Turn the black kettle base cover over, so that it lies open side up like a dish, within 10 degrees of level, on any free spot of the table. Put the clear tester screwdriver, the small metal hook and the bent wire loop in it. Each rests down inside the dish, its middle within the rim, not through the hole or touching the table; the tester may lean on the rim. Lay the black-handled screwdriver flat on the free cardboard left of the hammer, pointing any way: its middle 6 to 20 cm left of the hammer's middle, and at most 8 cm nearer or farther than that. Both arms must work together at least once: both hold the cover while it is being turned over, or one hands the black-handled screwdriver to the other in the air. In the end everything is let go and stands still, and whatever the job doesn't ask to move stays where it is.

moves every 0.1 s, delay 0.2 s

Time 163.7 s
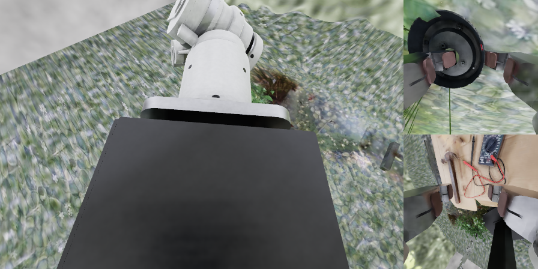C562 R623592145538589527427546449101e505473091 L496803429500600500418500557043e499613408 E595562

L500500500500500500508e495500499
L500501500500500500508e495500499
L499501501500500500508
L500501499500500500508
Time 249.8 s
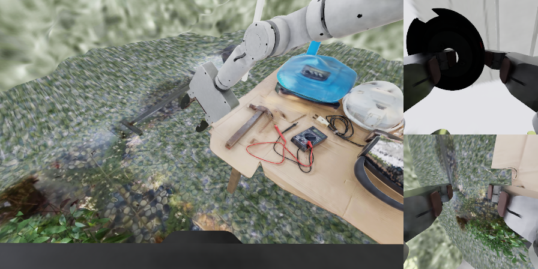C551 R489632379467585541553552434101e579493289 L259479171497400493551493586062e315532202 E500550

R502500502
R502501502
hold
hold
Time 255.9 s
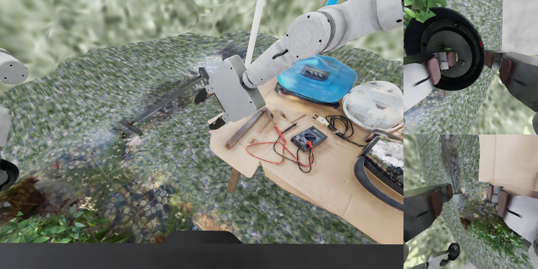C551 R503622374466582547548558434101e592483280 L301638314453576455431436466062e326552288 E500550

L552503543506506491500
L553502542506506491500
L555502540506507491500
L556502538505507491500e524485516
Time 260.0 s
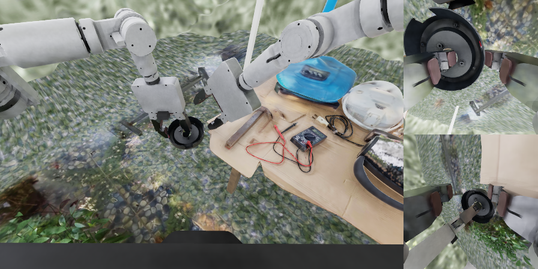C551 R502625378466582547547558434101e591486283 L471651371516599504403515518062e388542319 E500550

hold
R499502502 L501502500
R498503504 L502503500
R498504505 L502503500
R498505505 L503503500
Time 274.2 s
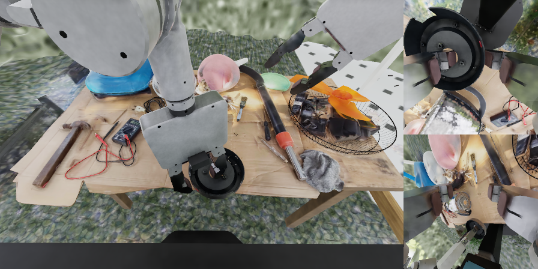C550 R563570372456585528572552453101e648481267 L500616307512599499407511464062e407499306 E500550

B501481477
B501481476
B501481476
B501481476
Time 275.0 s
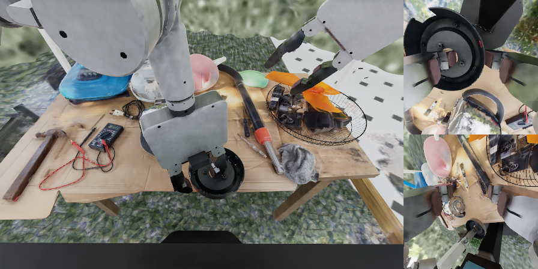C551 R560575367456585528572552454101e646486263 L498621301512599499408511463062e405504300 E500550

B501481477
B501481477
B501481477
B501481477
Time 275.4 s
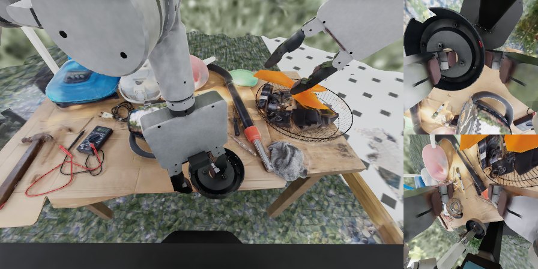C550 R564574369456585528572552454101e650485265 L501619304512599499408511463062e408503303 E500550

B500481477
B500481477
B500481477
B500481477
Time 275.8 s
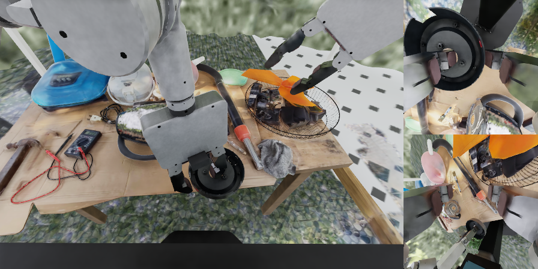C551 R560577370456585528572552454101e646487266 L498622305512599499408511463062e405505303 E500550

B500481477
B499481477
B499481477
B499481477
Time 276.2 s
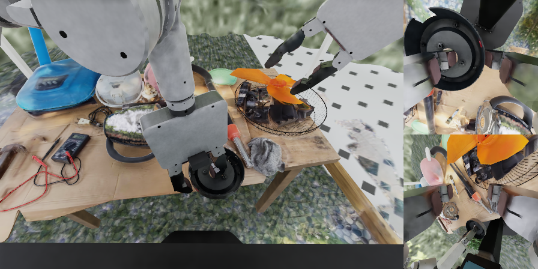C550 R565575373456585528572552453101e650485269 L501620309512599499408511463062e408503308 E500550

B499481476
B499481476
B499481477
B499486483
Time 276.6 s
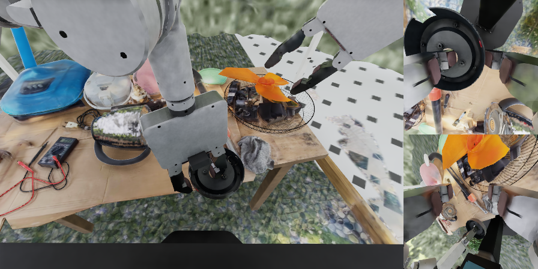C550 R562572373456585527572552454101e649483269 L500618307512599499408511462062e407501305 E500550

B500491488
B500495493
hold
hold
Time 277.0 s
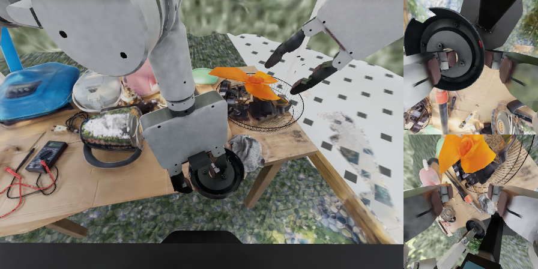C550 R562574372456585528572552453101e647484267 L499619307512599499407511464062e406502306 E500550

hold
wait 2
Re503499500 Le499498501
Re504497500 Le499496501
Re504494500 Le499494502
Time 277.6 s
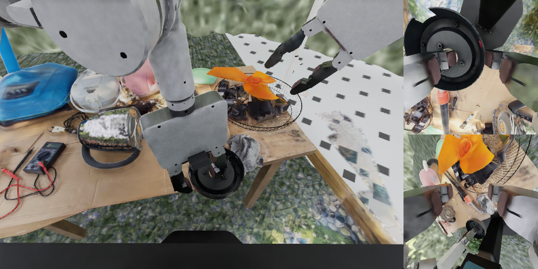C550 R562574372456585528572552454101e647484267 L499619307512599499408511463062e406502306 E500550

Re505492500 Le499493504
R500498499e503492499 Le499493502
Re504493500 Le499494503
R500502500e506492501 Le499493504
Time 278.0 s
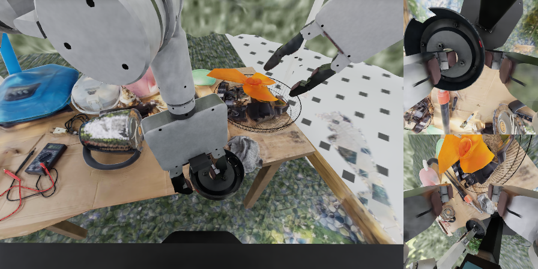C550 R561576372456585528572552454101e647485268 L498621307512599499408511463062e405503306 E500550

Re504492500 Le499493503
R500503500e504493500 L500502500e499495503
R500503500e505492501 L500503500e500494505
Re504492500 Le500494503
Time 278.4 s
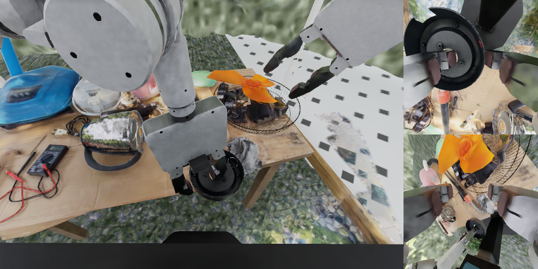C550 R563580368456585528571552453101e649488263 L500625304512599499407511464062e407505304 E500550

R500503500e504493501 L500503500e500495503
R500503500e505492501 L500503501e500494505
Re504493501 Le500494503
R500503500e504494501 L500503500e500495503
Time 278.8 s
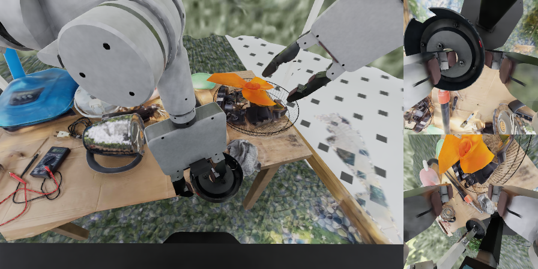C549 R563579370456585528572552453101e650484267 L500624306512599500408511463062e407502306 E500550

R500504500e505492502 L500503500e500494504
Re503492501 Le500493503
R500503500e504493501 L500503501e500495503
R500503501e505492502 L500503500e500494505
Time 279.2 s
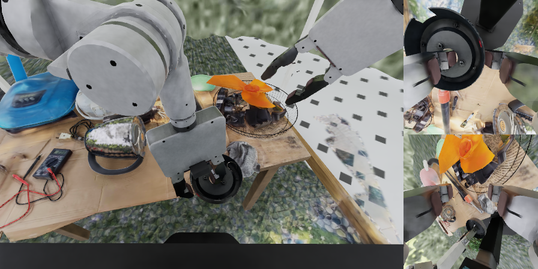C550 R562587369456585528572552453101e650490265 L499632305512599499408511463062e406509306 E500550

Re503492501 Le500493503
R500503500e504494501 L501503501e500495503
R501503500e505492502 L500503501e501494505
Re503492501 L499502499e500493503
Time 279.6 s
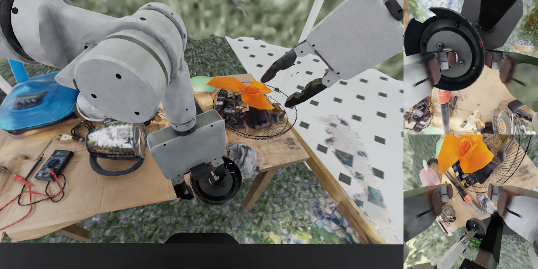C550 R563586371456585527572552454101e652487268 L501631306512599500408511463062e408505307 E500550

R500503500e503494502 L500503500e500495503
R500503500e505492503 L500503500e501494505
Re503492502 Le501494503
R500503500e503493502 L500503501e501495503
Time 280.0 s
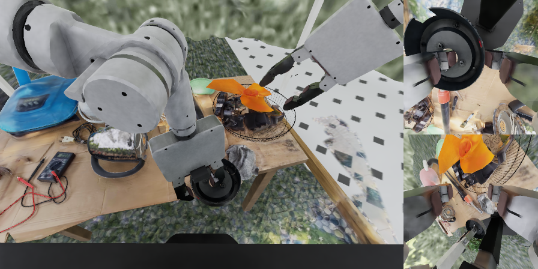C550 R561590369456585528572552454101e650489267 L498635305512599500408511463062e406508306 E500550

R500502500e503494502 L500502499e501494503
R500504500e504494502 L500503500e501495503
R500503500e504492503 L500503500e501494504
Re503493502 Le501494503
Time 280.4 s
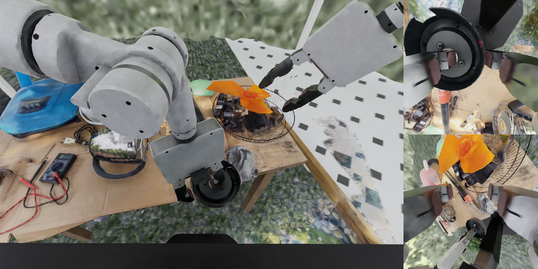C550 R563592371456585528572552454101e653488269 L500637306512599500408511463062e409507308 E500550

R500503500e503494502 L501503500e501495503
R500504500e504492503 L500503500e501494504
Re503493502 Le500494503
R500503501e503494503 L500503501e501495503
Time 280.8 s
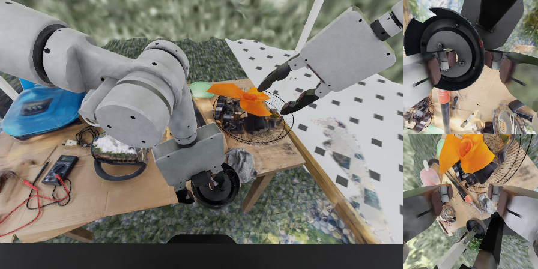C550 R562596368456585528572552454101e653490268 L500641304512599500408511463062e409509307 E500550

R500503500e504492503 L501503500e502494504
Re503493502 Le501494503
R499502501e503494503 L500503500e501496503
R500503501e504493504 L500503501e501495504
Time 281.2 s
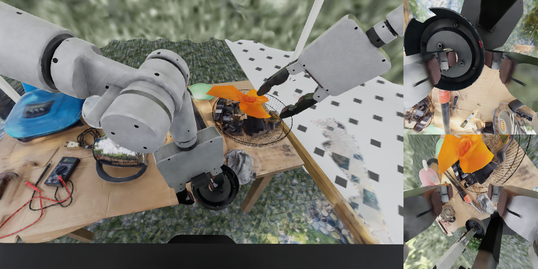C550 R565598372456586527572552454101e656489273 L502642307512599500408511463062e412508311 E500550

Re503493502 Le501494503
R500503500e503494502 L500503500e501495503
R500503500e504493504 L500503500e502494504
Re503493503 L500502499e501494503
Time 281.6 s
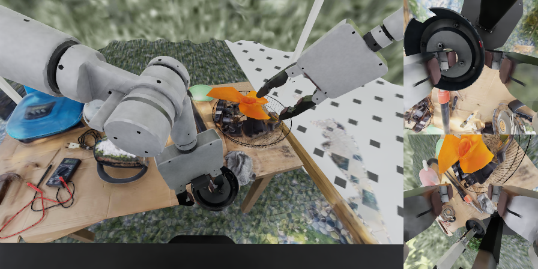C550 R564602374456585528572552454101e656491276 L502647310512599500408511463062e412511313 E500550

R500503500e503494503 L500503500e502496503
R500503500e503492504 L500503500e501494504
R500502499e502493503 Le502494502
R500502501e503494503 L500503500e502495503
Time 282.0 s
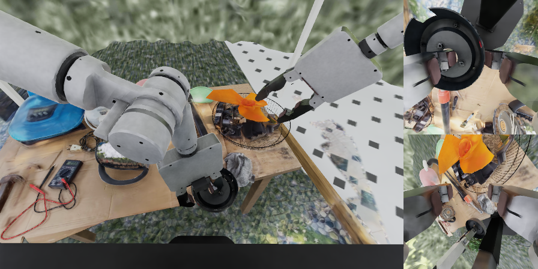C549 R560607372456585527572552455101e653494275 L498652307512599500408511462062e409514310 E500550

R500503500e504493504 L500503501e502495504
Re502493503 Le502495502
R500503501e502495503 L500503500e502496502
R500504500e503494505 L500503500e502495504
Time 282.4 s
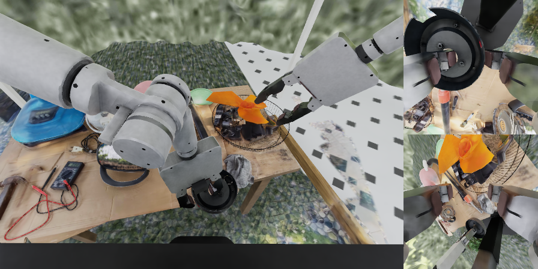C550 R562610371456586527572552454101e655495274 L500655306512599500408511462062e412515311 E500550

R500502499e503493503 Le502495503
R500503501e503494503 L500503500e502495503
R500503501e504493505 L500503500e503494504
Re503493503 Le502494502
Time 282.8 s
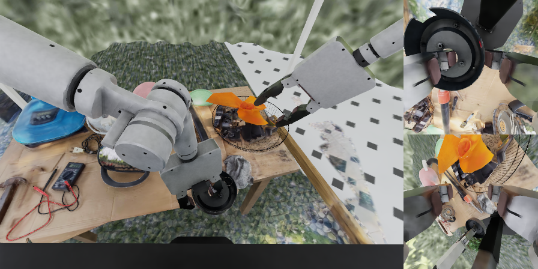C550 R562610371456585528572552454101e655492275 L500655307512599500408511463062e412513312 E500550

R500502500e502494503 L501503500e502496503
R500503500e503493505 L500503501e503495504
Re502494503 Le502494502
R500503500e503495504 L500503500e502496503
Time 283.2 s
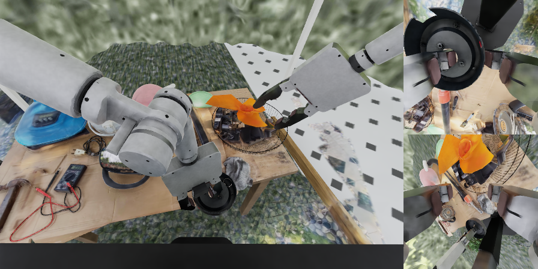C550 R562614366456585527572552454101e656495271 L500659301512599499408511462062e414516307 E500550

R500503500e503493505 L501503500e503496504
Re502493503 L500502499e502494502
R500503501e502495504 L500503500e502495502
R500503500e503494505 L500503501e502496504
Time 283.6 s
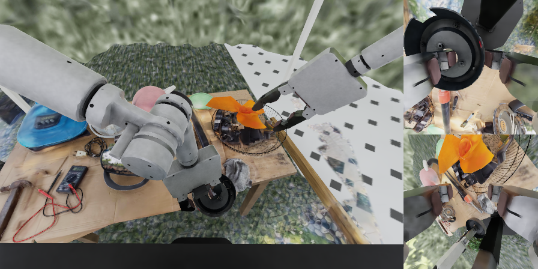C549 R565616374456586527572552454101e659495280 L502661309512599499408511462062e417516315 E500550

R500502499e502494503 L500502499e502495502
R500503501e502495504 L500503500e503496502
R500503500e503494505 L500503500e503495504
Re502494504 L500502499e503495502
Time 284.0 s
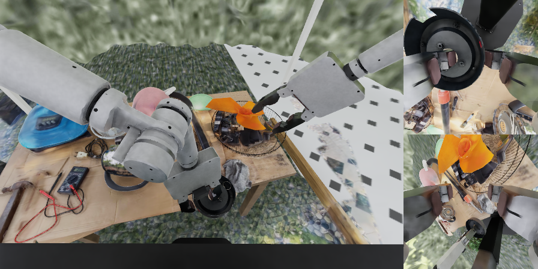C549 R564619374456586527572552454101e659495281 L502664309512599500408511462062e417517316 E500550

R501503500e503495504 L500503501e502496502
R500503500e503494506 L500503500e503495504
Re502494504 L500501498e503494502
R500503500e502495504 L500502501e502496502
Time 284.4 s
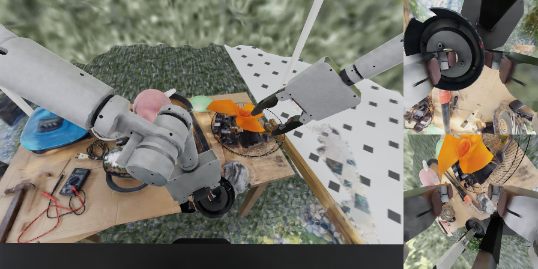C550 R562627373456586528572552453101e655502280 L499672309512599500408511463062e415524316 E500550

R501503501e503494506 L500503501e503496504
R500502500e504493507 L500503500e504495504
Re502492505 L499501498e503493502
R500502501e502494505 L500502500e503496503
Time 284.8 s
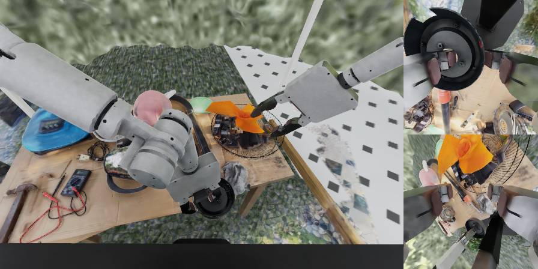C549 R565624372456586527572552454101e659497282 L502669308512599499408511463062e419519316 E500550

R500503501e503494507 L500502501e503495504
R499502499e502494505 L500502499e503495502
R501503500e503495505 L500503500e503497503
R501504500e503494506 L500503500e503496504
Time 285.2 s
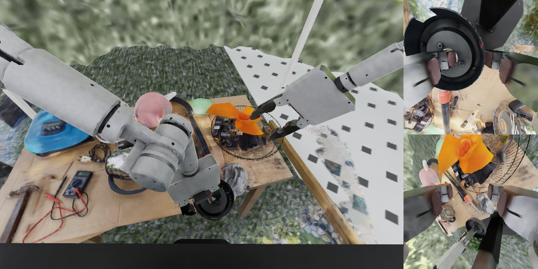C550 R563632371456585527572552454101e658504282 L500678306512599499408511462062e419525314 E500550

R500502499e502495505 L500502499e503495502
R500503500e502496505 L500504501e503497502
R500503501e503495507 L500503501e503496503
R500503500e504494508 L500503500e504495504
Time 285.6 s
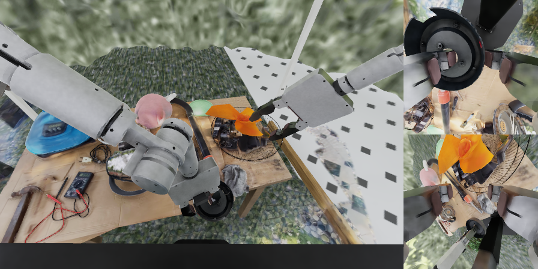C549 R566626371456585527572552454101e661496283 L504672307512599500408511462062e423518314 E500550

Re502493505 L500501498e503494502
R500502500e502495506 L500502500e503496503
R500503501e503494507 L500503500e503496504
R500503500e504493509 L500503500e504495504
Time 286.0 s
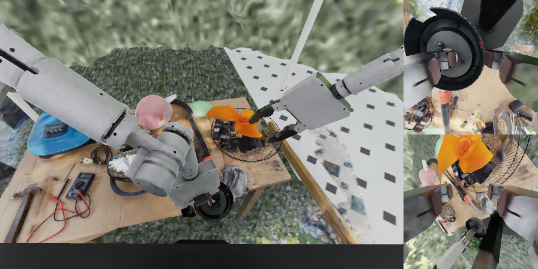C550 R568633373456586527572552453101e663501285 L505678309512599499408511463062e425523318 E500550

R500501498e503493506 Le504494503
Re503495506 L501502500e504496503
R500503501e503494508 L500503501e504496504
R500502499e502494507 Le503495503
